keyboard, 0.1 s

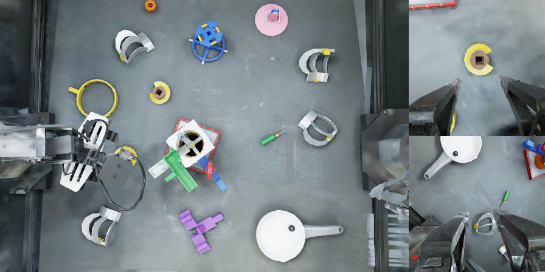R 297 476 -76, -41 89 -18, -78 -24 58, 30. L -210 640 -4, 22 97 -9, -38 0 -93, 49. Camera 721, 0 100 6, 100 0 0

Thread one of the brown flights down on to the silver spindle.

L> d2 f4 s1
